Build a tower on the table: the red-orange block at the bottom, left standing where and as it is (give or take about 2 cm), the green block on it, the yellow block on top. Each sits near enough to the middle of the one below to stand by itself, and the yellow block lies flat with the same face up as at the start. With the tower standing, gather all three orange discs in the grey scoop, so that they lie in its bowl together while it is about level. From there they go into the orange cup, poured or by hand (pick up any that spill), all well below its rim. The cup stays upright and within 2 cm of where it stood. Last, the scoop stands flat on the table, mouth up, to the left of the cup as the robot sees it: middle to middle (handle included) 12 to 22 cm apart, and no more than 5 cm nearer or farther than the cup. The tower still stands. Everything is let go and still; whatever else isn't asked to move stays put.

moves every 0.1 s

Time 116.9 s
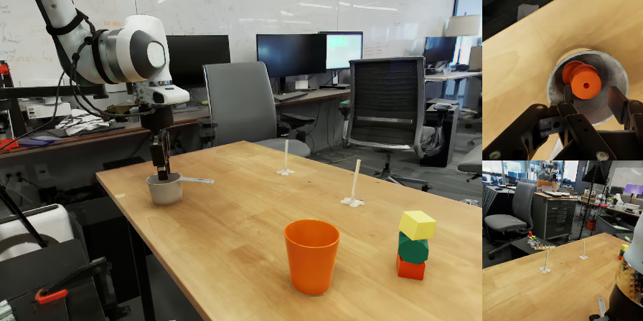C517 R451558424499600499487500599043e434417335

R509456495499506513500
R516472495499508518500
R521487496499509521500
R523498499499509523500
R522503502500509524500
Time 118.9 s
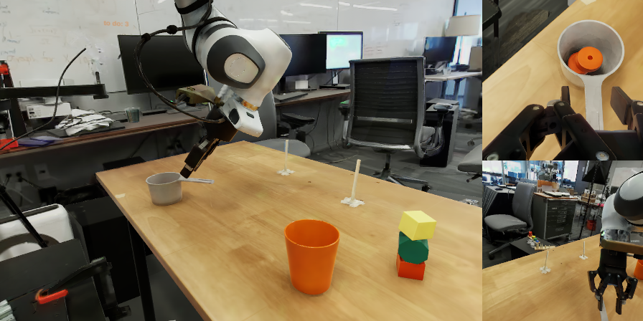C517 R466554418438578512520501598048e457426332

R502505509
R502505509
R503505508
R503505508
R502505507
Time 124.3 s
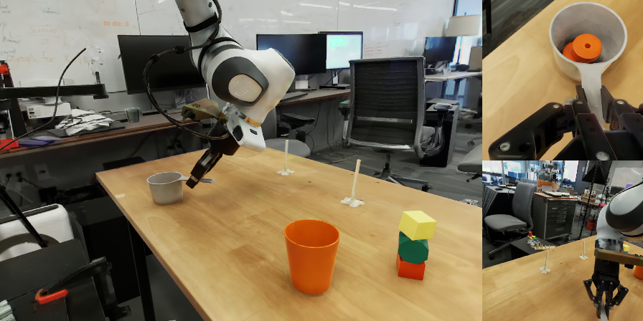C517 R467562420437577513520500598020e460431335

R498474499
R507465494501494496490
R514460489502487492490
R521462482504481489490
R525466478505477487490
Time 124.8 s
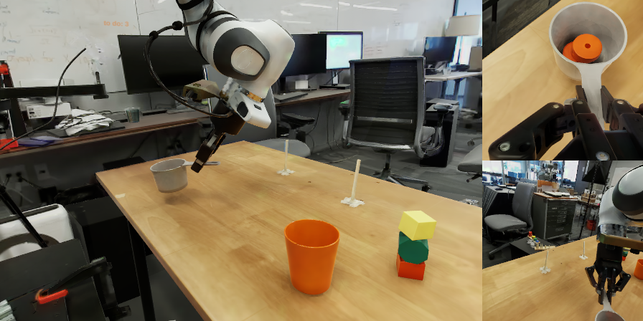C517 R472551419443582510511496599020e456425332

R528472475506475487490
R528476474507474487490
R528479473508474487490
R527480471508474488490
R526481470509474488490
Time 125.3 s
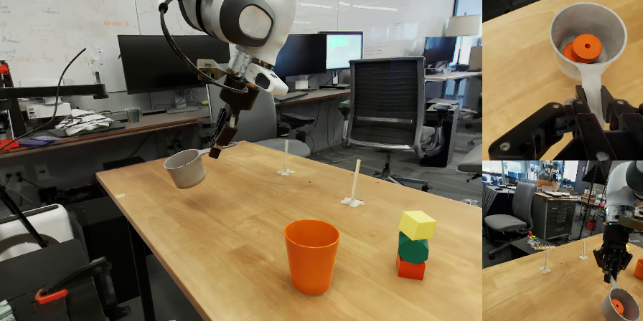C517 R484542412456590505482486597020e451419326

R526482469510474488490
R527483469512474489490
R527485469513474489490
R528486469513474489490
R528487469514475490490
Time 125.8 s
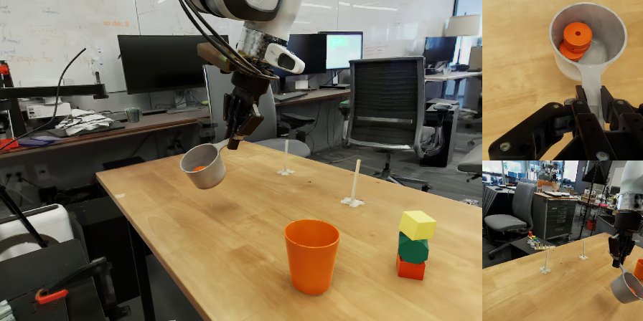C517 R495535403466594508454476585020e446414320

R527488469514475491490
R527488469515475492490
R526488470516475494490
R526488471517475495490
R526488472518475496490
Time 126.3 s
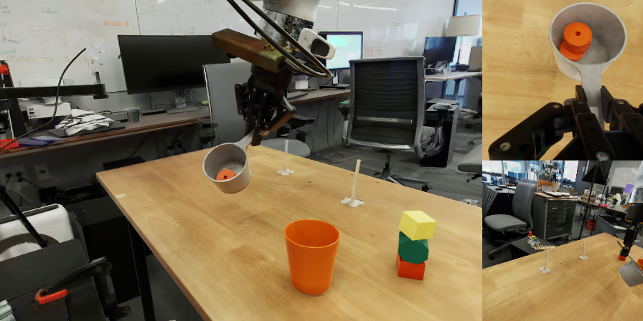C517 R506531391470594516430467563020e444411313

R527489472518475497490
R527489472518475499490
R526489471518475500490
R526489475517476502490
R526490480516478502490
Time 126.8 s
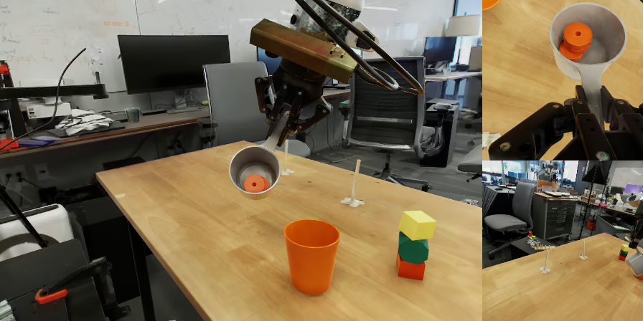C517 R515528379467591525417460538020e445411309

R524492487514481503490
R518496497511486503490
R516499500509487503490
R515500501508488504490
R515500501508489504490
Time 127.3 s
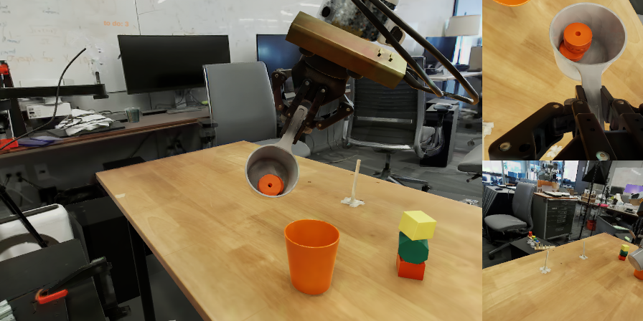C517 R520525373461588529413455519020e449412307

R516500499508490503490
R516500499507491503490
R515500499507492503490
R514500500507492503490
R514500500507492503490
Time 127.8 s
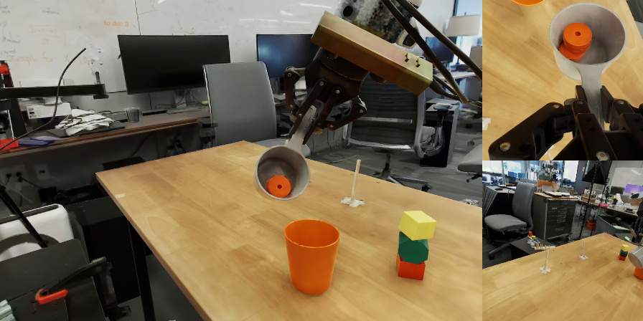C517 R523525371458586530412453511020e453414306

R511501502506494503490
R510501504505495502490
R508501505504496502490
R506501506503496502490
R506500506503496502490
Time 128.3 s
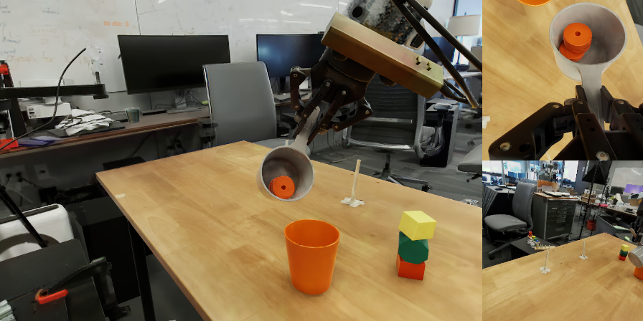C517 R525525370456585531413452508020e455415306

R506501506503496502490
R506502505503497501490
R504502504
R502501503
hold
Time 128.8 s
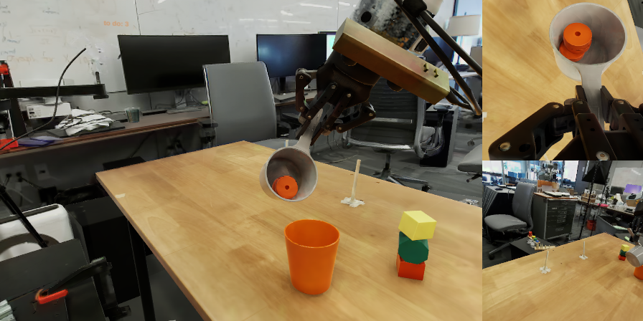C517 R526525371454583532413451504020e458417306

hold
R499498499
R499499499
R498499499
R498499499
R498499499
R498499499
R498499499
R498499499
R500498493508500502490
R501496486516500504490
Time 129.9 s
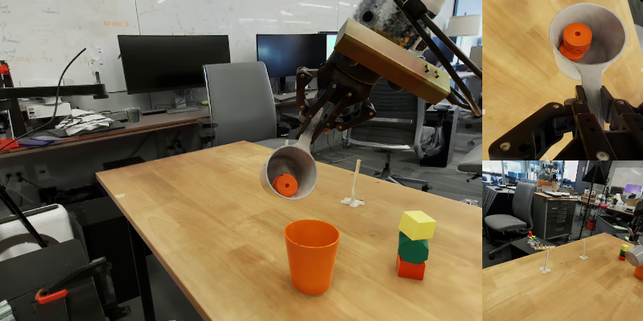C517 R526524372453581535414450501020e458417306

R503497479522501506490
R505500473525501507490
R506503473527500507490
R507506476528500507490
R507508478528499507490
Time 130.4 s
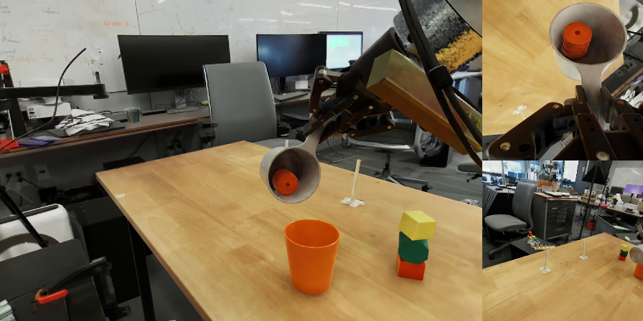C517 R528522363448565556417445487020e462419299

R508508479528499507490
R510508481526499507490
R512508484524499506490
R512508487520499505490
R511508493514499504490
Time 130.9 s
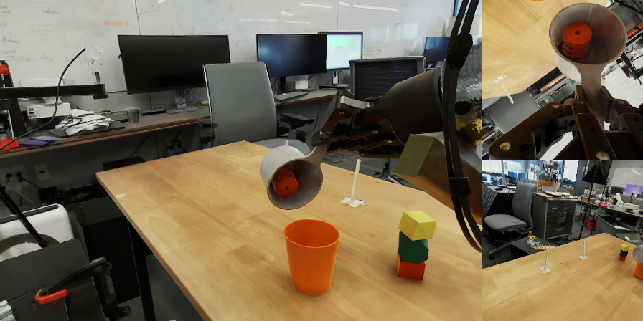C517 R529523355444540573422445470020e471426291

R509507495511499503490
R508505496510499503490
R507505494511499503490
R508505492511499503490
R508507491512499504490
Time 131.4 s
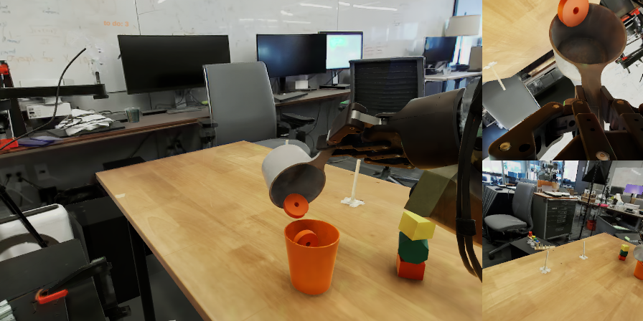C517 R530523352443527577424447462020e476432287

R508507493510499503490
R507507496507499502490
R506506499504499502490
R505505501
R504504502
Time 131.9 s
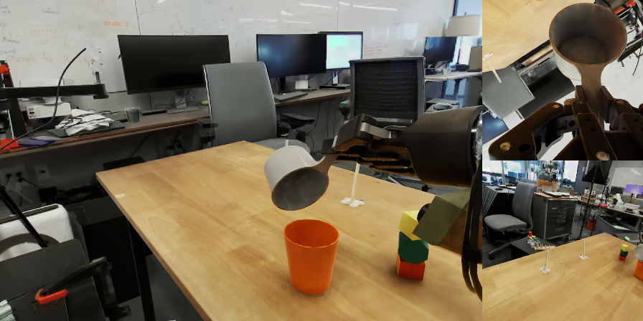C517 R531524350442521579425448459020e479436285

R503504502
R503504501
R502504500
R501503499
R500501498
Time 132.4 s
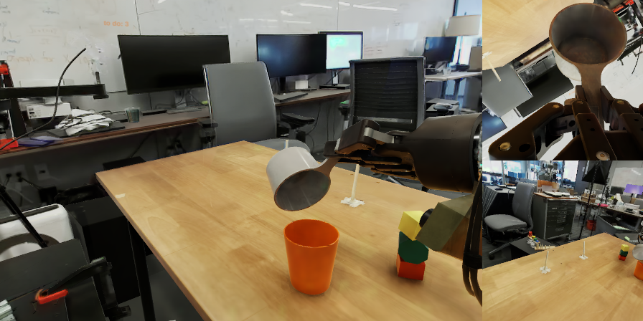C517 R532525351442519579425449458020e480438284

hold
hold
hold
hold
R498500500
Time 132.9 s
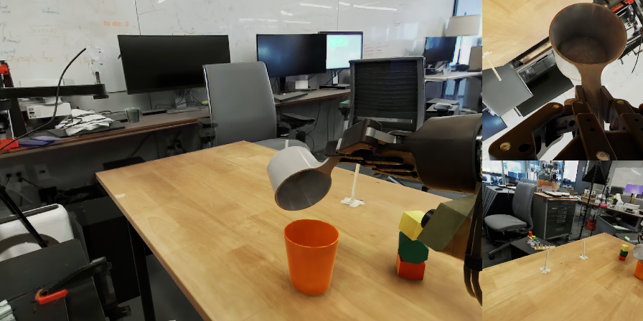C517 R532525351442519579426448458020e480438284

R498501499
R498501499
R498501499
hold
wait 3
R493494505493501494490
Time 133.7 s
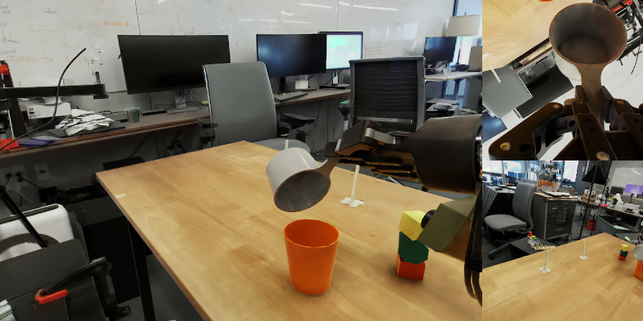C517 R532525351441519579426448458020e480438284

R487488510487502489490
R480485516480502485490
R472483520476503483490
R467486522474503483490
R464490521473503483490
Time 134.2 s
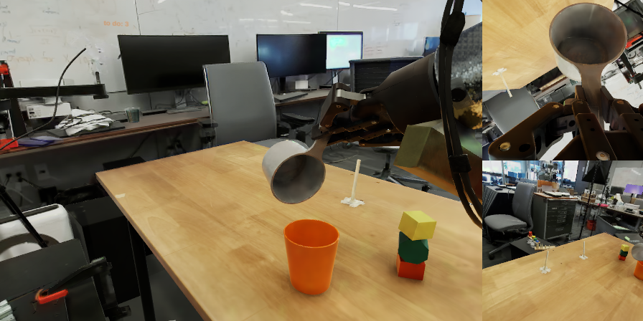C517 R529521356447542573418452468020e468424291

R464497518473504484490
R466501517474504485490
R468505516474505485490
R470507515474505486490
R472510515474505486490
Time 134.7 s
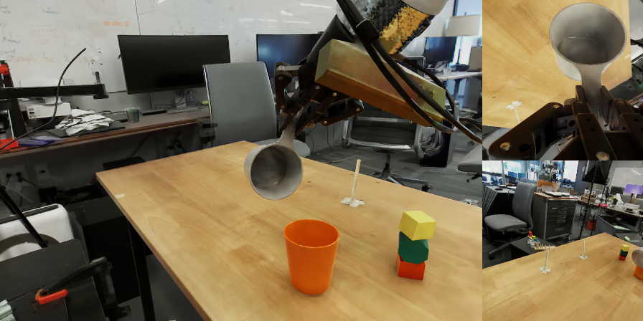C517 R518520366460574554409461486020e445410300

R474511515474504487490
R477514515474504488490
R480516515474504488490
R483518515474504489490
R485520516474504489490
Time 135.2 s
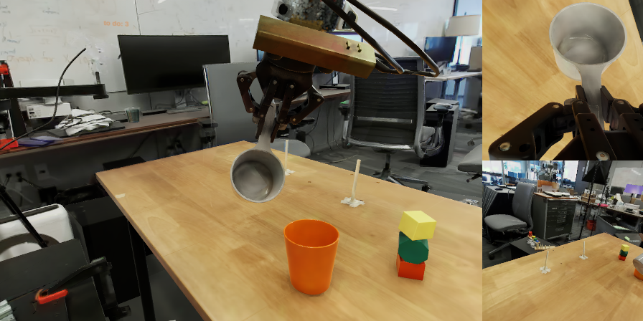C517 R509525372473593525404472499020e434407305

R487522516474504490490
R490524516475504491490
R492527517475504493490
R495530519476504494490
R499533522476504496490
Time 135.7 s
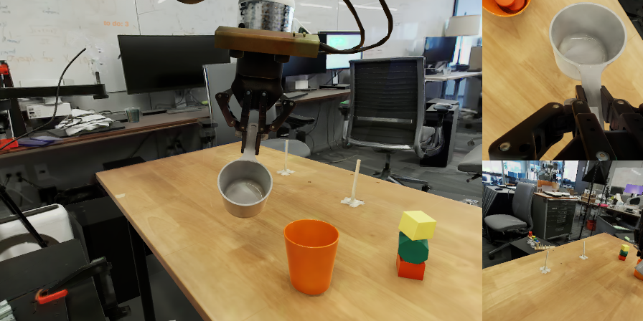C517 R504532376486599491401487509020e436408311

R500534522475505498490
R501535522475505499490
R502537521474505500490
R504539520474504501490
R505540518473504501490
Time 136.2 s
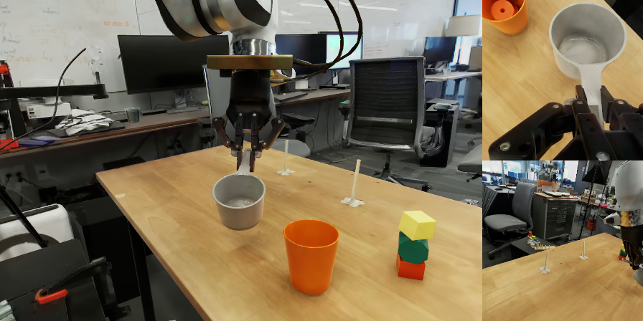C517 R502542380490591460401496516020e451418322

R506542517472504502490
R506541515473505502490
R505534513480504502490
R505532511488503502490
R505527508493502501490
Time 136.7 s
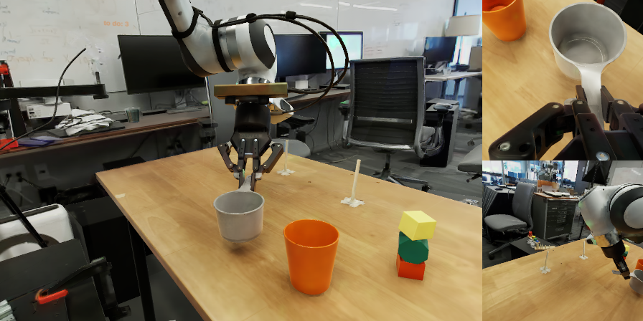C517 R502554383488578439402500519020e462433337

R505521504496501501490
R503517503
R501515503
R499515503
R499516503
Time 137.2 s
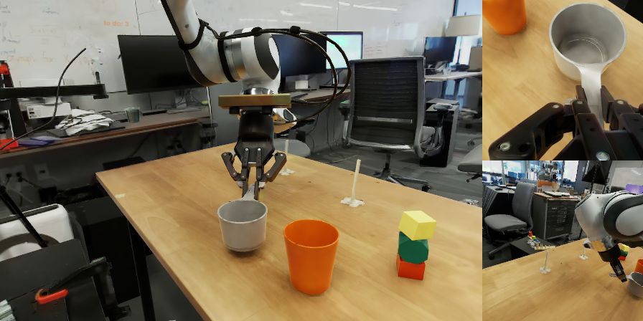C517 R503558384488577438402500520020e464437339

R499517503
R500516503
R500514503
R500512503
R500510504
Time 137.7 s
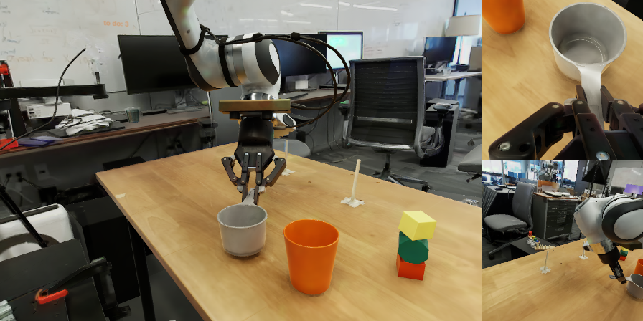C517 R503560383487576437402500520020e465439340

R500509504
R500509504
R500509504
R500509504
R500507503
R500504502
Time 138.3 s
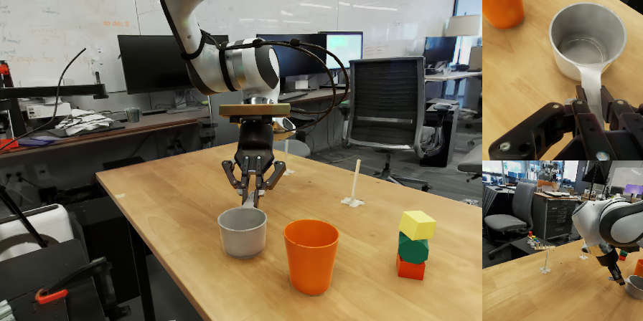C517 R503562384487576436402500520020e465440341

hold
hold
hold
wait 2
R499500499501501500526
R499500499501501500526
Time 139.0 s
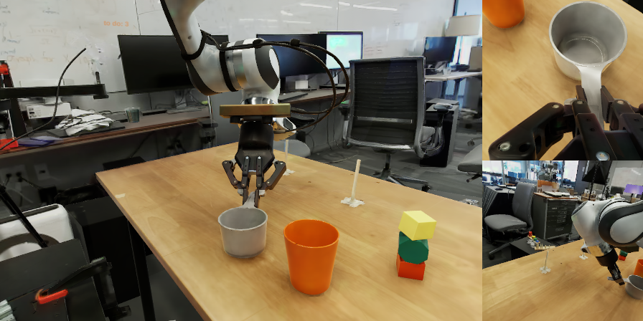C517 R503562384488576436402501520024e465441341

R499500500501501500526
R498500499500501501517
R498499499500501501507
R498499499
R498499500
R498499500
R497499500
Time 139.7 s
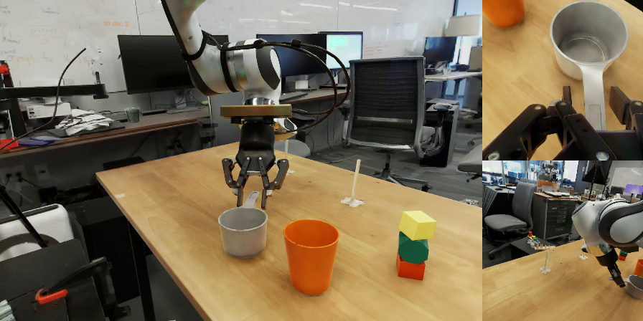C517 R503563384487576437402501521045e465441341

R498499500
R498499500
hold
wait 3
R500479500
R500459500
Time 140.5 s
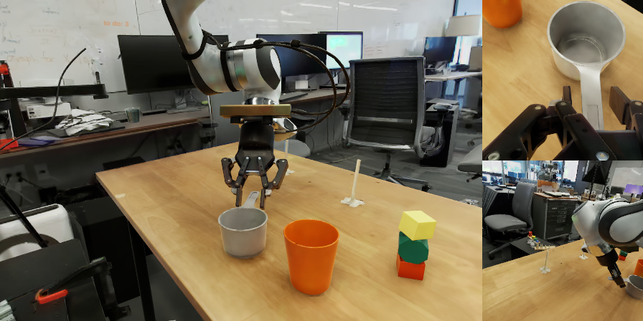C517 R503563384486576437402500521045e465441341

R502449493505499499522
R505446487510499497522
R507451474514498497540
R507460464516498496530
R506469459516497496522
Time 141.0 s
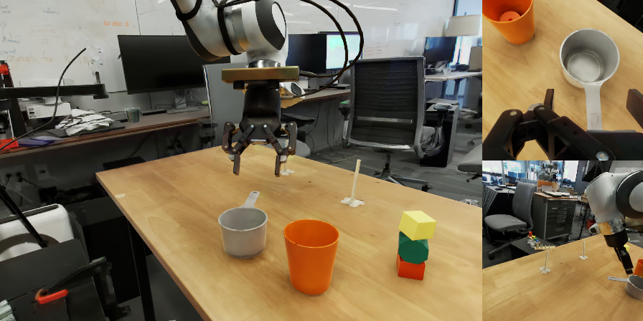C517 R507546381487584447403500523081e459428331

R503477460515497496512
R500482465512497496500
R496488475509497497500
R496491480507497497500
R497493483507496498500
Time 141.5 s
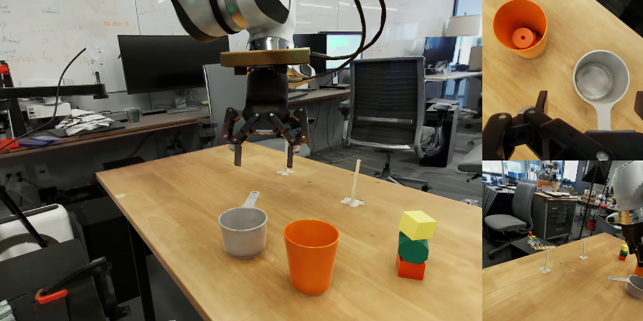C517 R509540372490590458403500524089e451417320

R499494485507496498500
R500493485506497498500
R500493485506497498500
R500493486506497498500
R501493487506497498500
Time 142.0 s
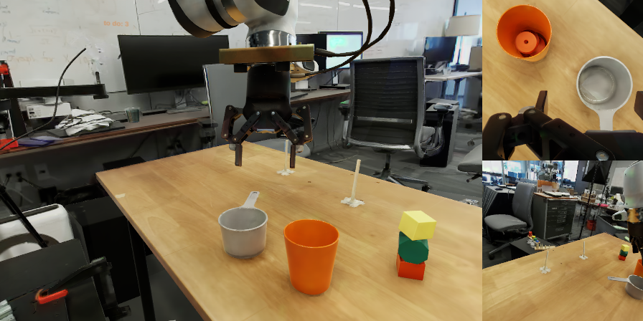C517 R510539368491592463403499523089e448414317

R501494488505497498500
R500495491504497498500
R499496493503497498500
R499496495502497499500
R499497496502497499500
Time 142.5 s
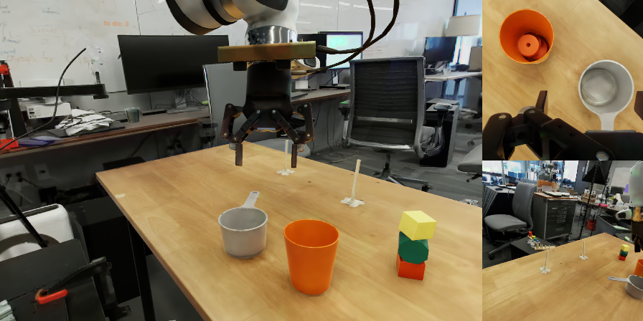C517 R510538367491593465403500523089e445412315

R499497496502497499500
R500497496502497499500
R500497496
R500497497
R499498499
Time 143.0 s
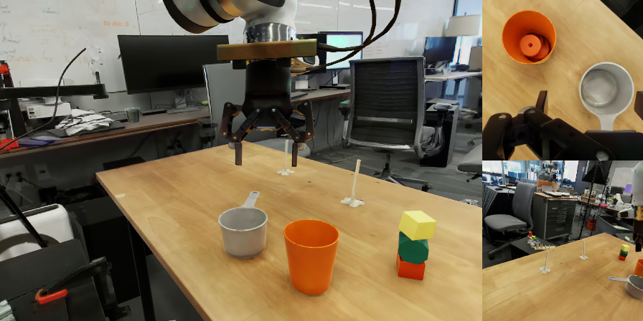C517 R510538366493594466402500521089e444412314

hold
hold
hold
R500501502
R501501502
R501501502
R501501502
R501501502
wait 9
